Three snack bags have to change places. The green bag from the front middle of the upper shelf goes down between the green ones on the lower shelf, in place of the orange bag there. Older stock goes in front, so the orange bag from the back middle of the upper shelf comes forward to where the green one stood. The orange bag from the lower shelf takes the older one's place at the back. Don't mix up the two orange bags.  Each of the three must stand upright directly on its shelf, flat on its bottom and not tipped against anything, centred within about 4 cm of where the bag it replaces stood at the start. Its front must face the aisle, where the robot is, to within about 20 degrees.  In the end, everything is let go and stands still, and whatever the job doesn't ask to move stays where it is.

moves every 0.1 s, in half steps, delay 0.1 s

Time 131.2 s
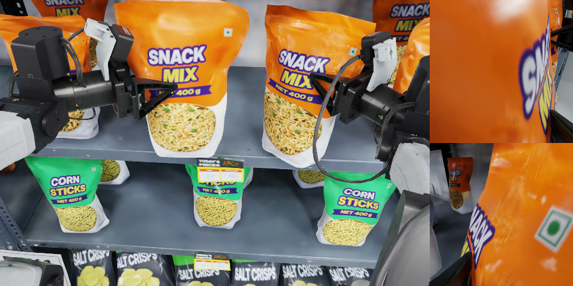C542 R548588397436497577577502564049 L482587390590510542542498409073

R489478565504502508490 L502518502
R484474573506498506490 L502504500
R474476589504494506490
R483486569500498506490
R483484569502498506490
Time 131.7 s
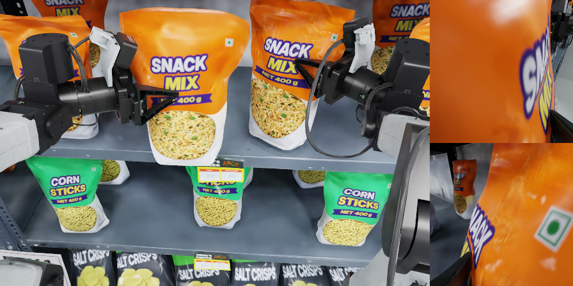C542 R543588410430495572571503570049 L482590390590511541542496409073

R480476575506496506490
R472474589506492506490
R477482565502494506490
R477484565500492504490
R476478571502490504490
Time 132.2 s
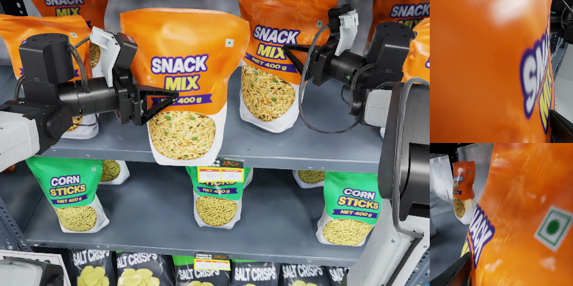C542 R540587424425493566566503575049 L482590391590511541542496409073

R468476586504486504490
R475486563500490504490
R477490563498488504490
R479484569500484504490
R478482577502484504490
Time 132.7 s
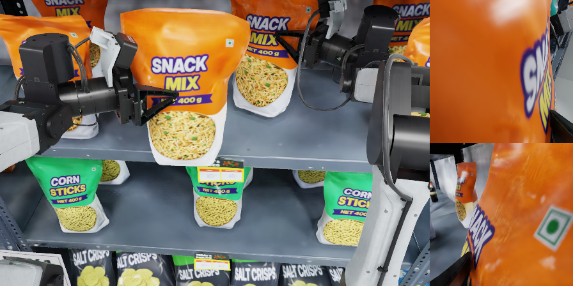C542 R537586439419492558558502582049 L482590391590511541542496409072

R482488581498482502490
R484492583496480502490
R487488559500484502490
R489488553500484502490
R491488555498482500490
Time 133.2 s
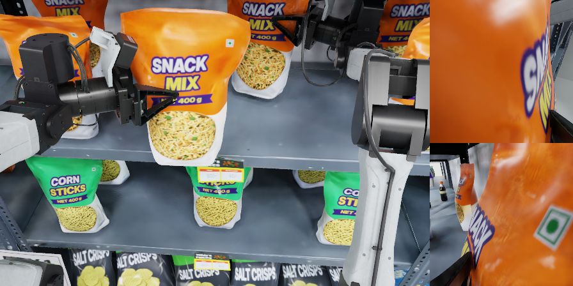C542 R537586454411492546546502589049 L482590391590511541542496409072

R495488560498484500490
R499496556498488500490
R500502542498492502490
R500500534500496502490
R499498526
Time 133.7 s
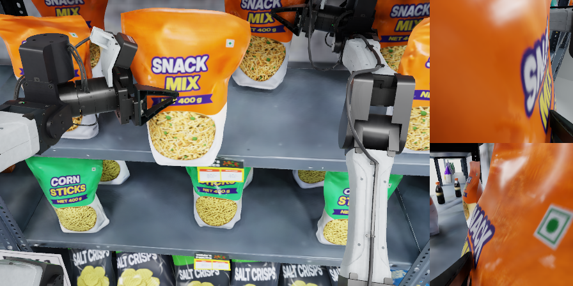C542 R537586464406494535535501594049 L482590391590511541542496409072

R499496522498502504490
R499502516
R499512514496506504490
R499516514494506504490
R499522516492508504490
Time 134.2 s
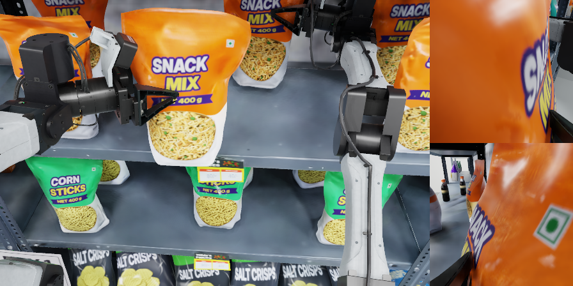C542 R537588465405494531531499595049 L482590391590511541542496409072

R499516516494508504490
R499516516494510504490
R499510514498510504490
R499516514496510504490
R499522516496510504490
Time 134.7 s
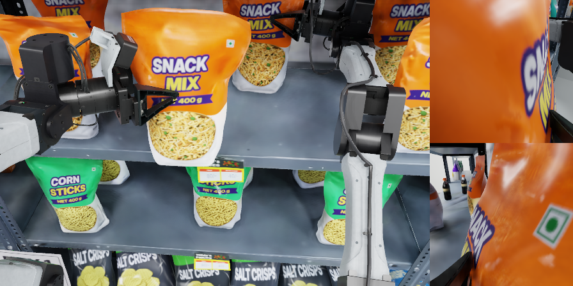C542 R536590464405494531531499595049 L482590391590511541542496409072

R499522518494510504490
R501522518494510504490
R501522520494510504490
R499522520494510504490
R499522520492510504490
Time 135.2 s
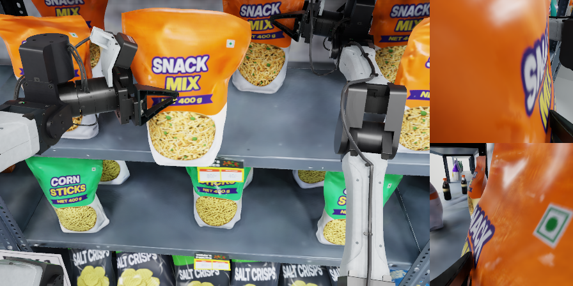C542 R536590464405493531531499595049 L482590391590511541542496409072

R499522520492510504490
R501522518494508504490
R503520514496506502490
R503520514496506502490
R503520512496504502490
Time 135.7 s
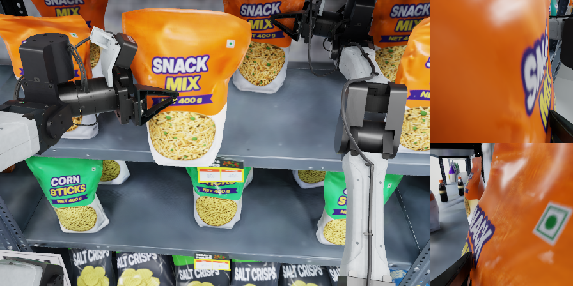C542 R537590465406493534534500594048 L482590391590511541542496409072

R500518510
R500518510
R502518510
R502518510
R502518508
R502516508
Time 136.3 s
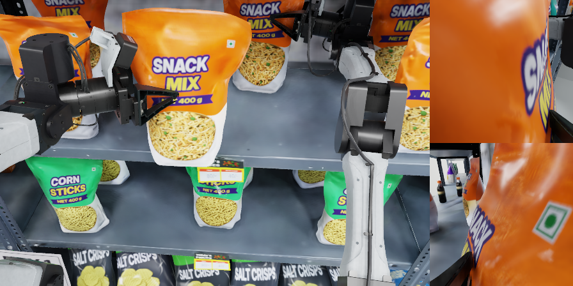C542 R537590465406492534534501594048 L482590391590511541542496409072

R502516508
R502516506
R500516506
R500516504
R500516504
R500516504
R500516504
R502514504
R500514504
R500514502
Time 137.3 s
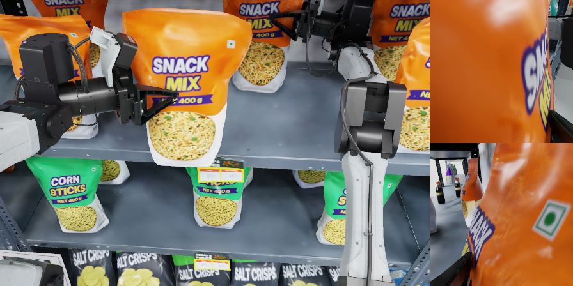C542 R536590466407492535535501594048 L482590391590511541542496409072

R500514502
R500514502498500498526
R500514502498498498526
R500512500500498498520
R498490490
R495466484504496500500
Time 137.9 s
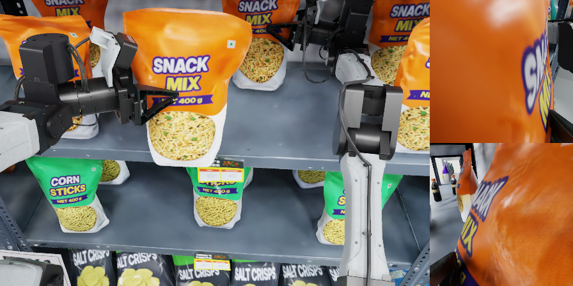C542 R537597468407493537537504593074 L482590391590511541542496409072

R495462482504494500500
R495464482504496500525
R495464482504496500525
R497466484504496500512
R497464484
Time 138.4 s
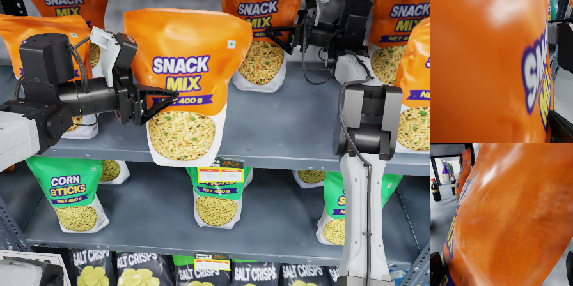C542 R536598468407493536535504593098 L482590391590511541542496409072

R497464488
R498472492
R504486494502504498500
R510500496500508500500
R514506495502514500500
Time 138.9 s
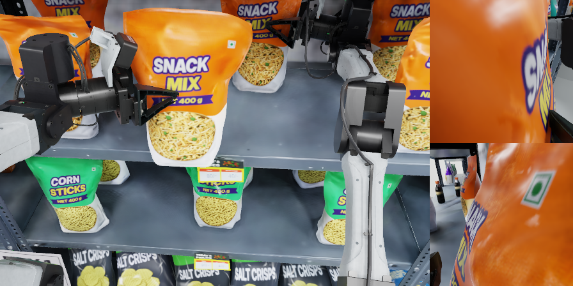C542 R536592465407493535535504594098 L482590391590511541542496409072

R520506499502520500500
R528506503502528500500
R536504502506534498500
R542504504508538498500
R542504506508536498500
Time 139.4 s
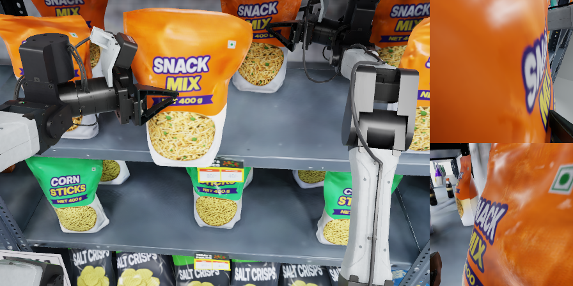C542 R538592462412493546546505589098 L482590391590511541542496409071

R538508508506534498500
R537512510504530498500
R535514510502528498500
R534512508502528498500
R534510506504528498500
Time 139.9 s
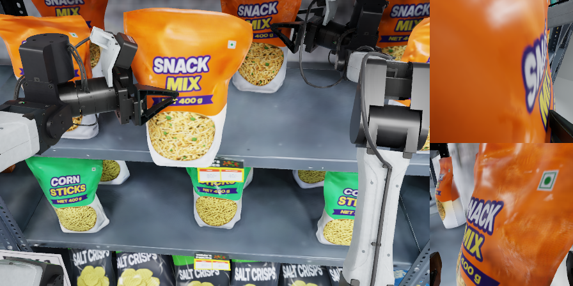C542 R542592460419494558558504581098 L482590391590511541542496409071

R532508506504524498500
R527510511502518498500
R523514513502514498500
R519516513500512498500
R517516511500510498500
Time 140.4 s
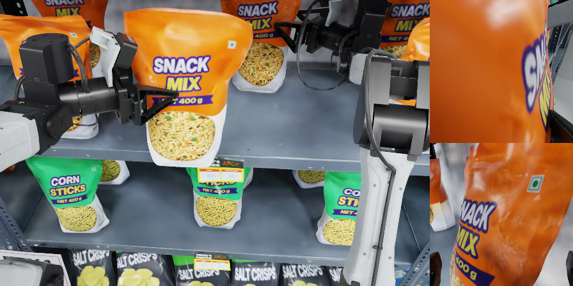C542 R544591460424493564564503577098 L482590391590511541542496409071

R516514509500508498500
R514514509500508498500
R512514507500506498500
R508510506
R504508504
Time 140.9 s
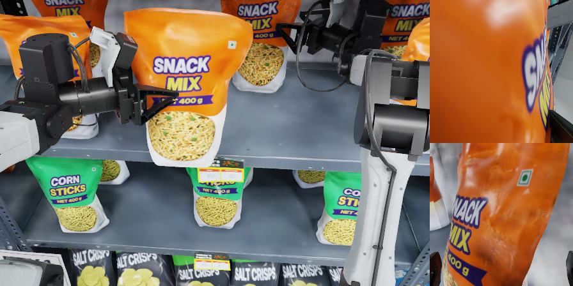C542 R546592461426493567567501575098 L482590391590511541542496409071

R502508502
R500508502
R500506500
R500506500
R500506500
R500504500
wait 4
R491508480496504500500
R484514461494510498500
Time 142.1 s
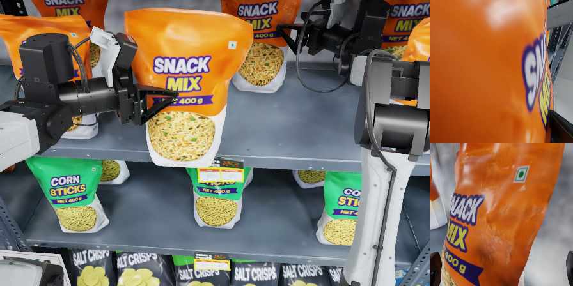C542 R546594460426495567567503574098 L482590391590511541542496409071

R477506439494516496500
R472482425500518492500
R470472423504518492500
R468474421503512490500 L502500506502502498490
R470486421501508490500 L507502514504502496490
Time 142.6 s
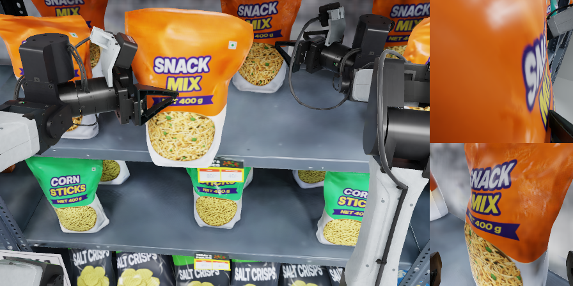C542 R544597445434502575575507566098 L482589391590510541542497409071

R476490419499504488500 L511508515502504494490
R477488441501502490500 L510514509498504496490
R477482439503496490500 L513520513496504494490
R479486431501494490500 L519524519496506494490
R480486417501492488500 L521528525496508492490
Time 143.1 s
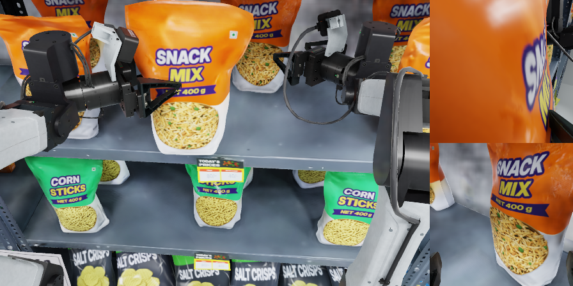C542 R542598430436510577577507563098 L484587396591503541541501409071

R483480437505492490500 L517530515492506494490
R485478435507490490500 L521524523492506494490
R484488427502488492500 L528520533494508494490
R486490411500488492500 L532516546494508492490
R489482432506488492500 L524504537496504494490
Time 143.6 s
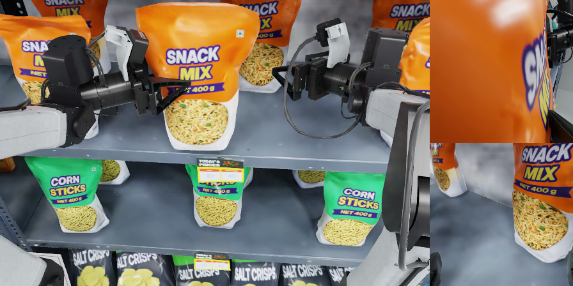C542 R540596414435516575576506565098 L488593403593500538538498407071

R489482432508488492500 L526486539500504494490
R490490426502486492500 L528478547504504494490
R490492414500486492500 L533480558504504494490
R488482415506484492500 L533492558502504496490
R486482423508484494500 L531496551
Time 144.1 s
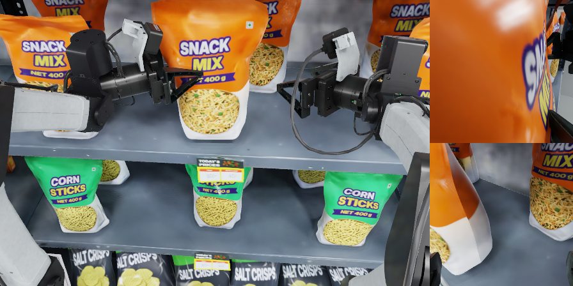C542 R540594399434521572574504567098 L494593414594497535535496406071

R487488437508486494500 L526496541502504498490
R488492461506488496500 L522496535
R489494481506490498500 L520498531
R490496493504492500500 L515498521
R492498494502492502500 L510502509
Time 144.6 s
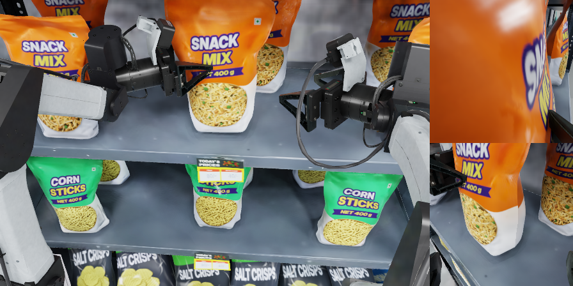C542 R540593391432522570572501569098 L498596421594497533533496406071

R492498494502492502500 L506502504
R492498494502492502500 L504502502
R494498496502494502500 L504510502
R496498498 L504516502
L504518500
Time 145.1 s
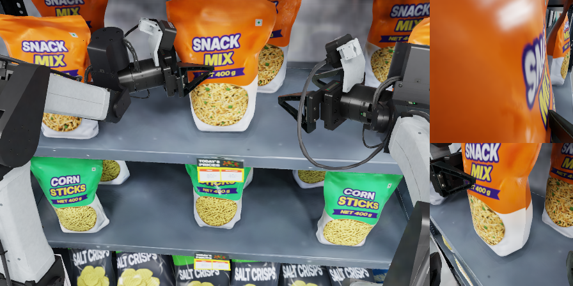C542 R539593391430520568570500571098 L498596422594495533533498406071

L504520498
L504524498
L502524498
L502524496494502502490
L502522496494502502490
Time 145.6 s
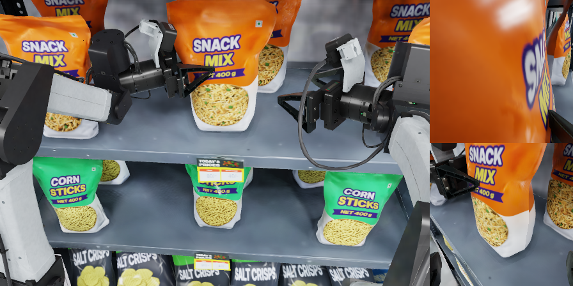C542 R539592390430520568570500572098 L498597422594494533533499405071

L502518496494500502490
L502518498
L502518498
L502516498
L502512498
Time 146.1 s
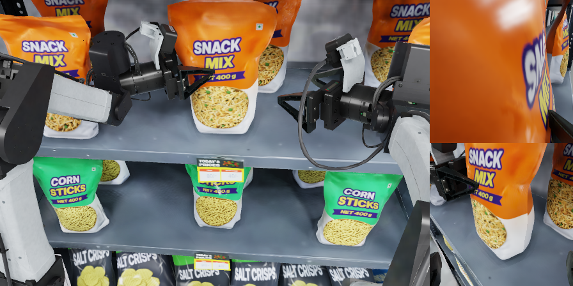C542 R539593391430520568570500572098 L498598422595495532532498405071

L502510498
L502510498
L500510498
L500508498
L500508498
L500508498
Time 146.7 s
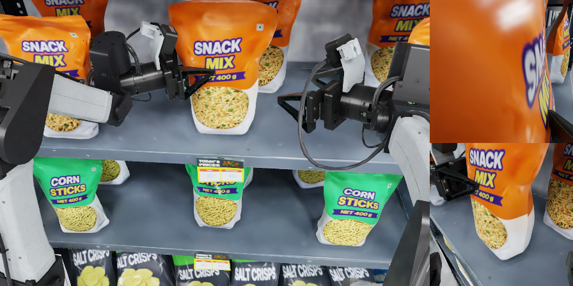C542 R539593391430520568570500572098 L498598422594495533533498405071

L500508498
L500508498
L500508498
L500508498
L500506498
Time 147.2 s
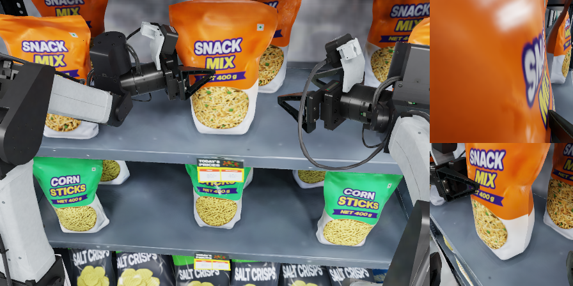C542 R539593391430520568570500572098 L498598422594495533533498406070

L500506498
L500506500
L500506500
L500506500
L500506500
L500506500
L500504500
L500504500
L500504500
hold
L500504500
L500504496500502500515
L503504490500502500515
L503506486498502500526
L505486490504500498514
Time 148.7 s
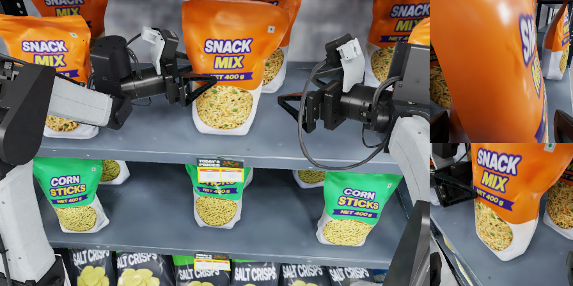C542 R539593391430520568570500572098 L498602420595498532532495405091

L494474492508498498507
L480466493510496498500
L465460490512496495500
L457456484514498495500
L447452487514496495500
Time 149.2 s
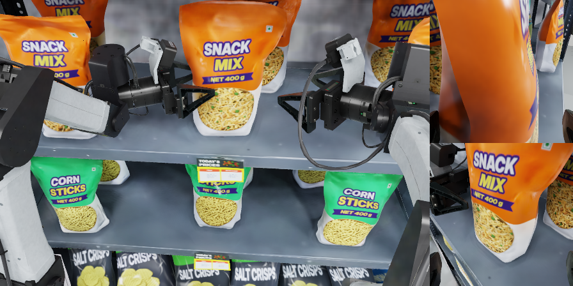C542 R539593391430520568570500572098 L496606417595500530530491405097

L443448485516496495500
L441448483518496495500
L443450483518496495500
L453454486516498495500
L461454488514498497500
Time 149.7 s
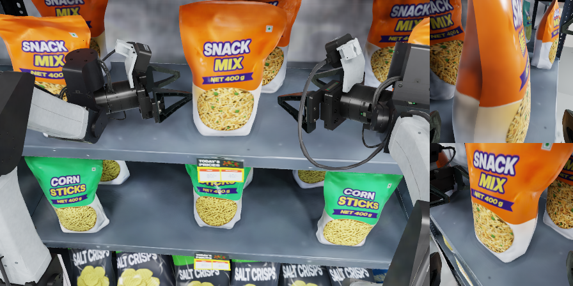C542 R539593391430520568570500572098 L485604413595499531531492405097

L467456490514498497500
L470456492516496497500
L474458495514496497500
L476458497514496497500
L478456497516496497500
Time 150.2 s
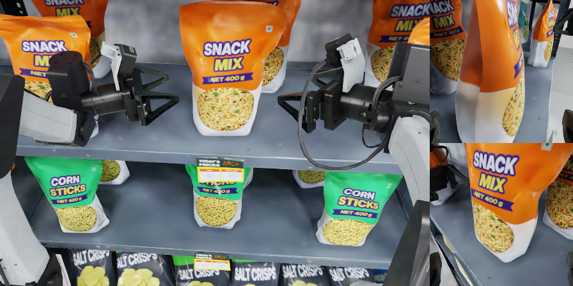C542 R539593391430520568570500572098 L480604411595498530530491405097

L478458497516494497500
L478458499516494499500
L482458501516494499500
L488458505516494499500
L490462506514494499500
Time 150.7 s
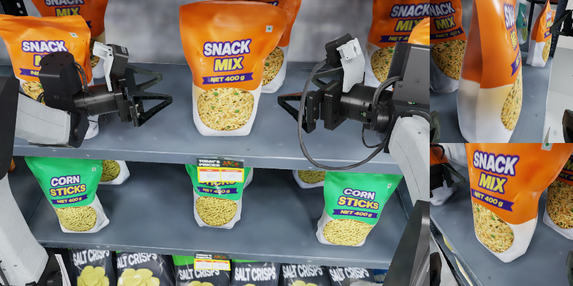C542 R539593391430520568570500572098 L477603410596498529529491405097

L492462506514494499500
L492462506516494499500
L492462508516492499500
L492464508514494497500
L494472508512494497500
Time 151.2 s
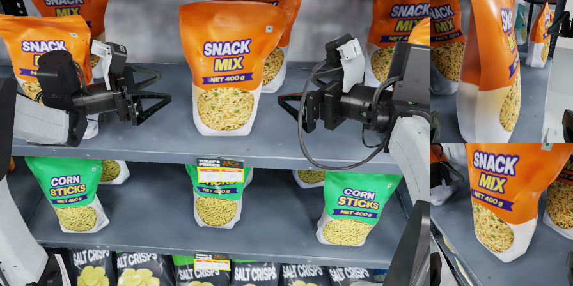C542 R539593391430520568570500572098 L477601409596497529529495405097

L497482510506496500500
L498486508
L498488506
L498494504
hold
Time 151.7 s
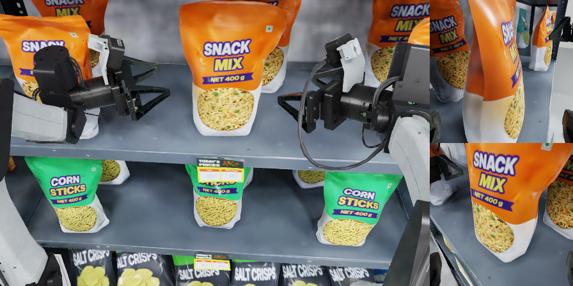C542 R539593391430520568570500572098 L476599410595495531531497405097

hold
hold
hold
hold
hold
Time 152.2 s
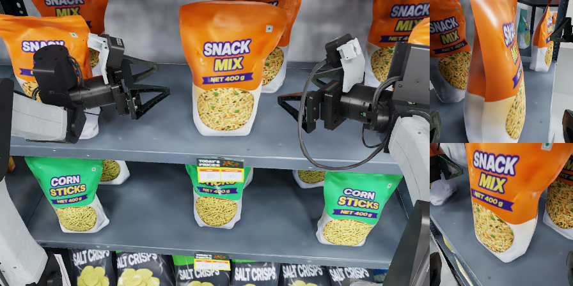C542 R539593391430520568570500572098 L476598410595495531531497405097

hold
hold
hold
hold
hold
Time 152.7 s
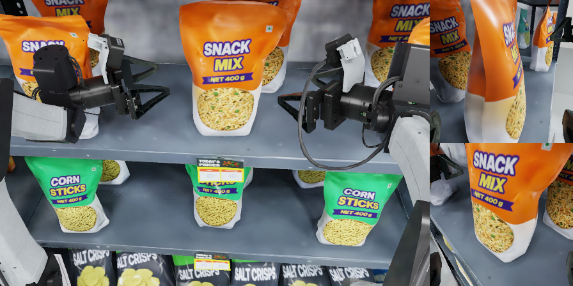C542 R539593391430520568570500572098 L476598410595496531531497405097

hold
hold
hold
hold
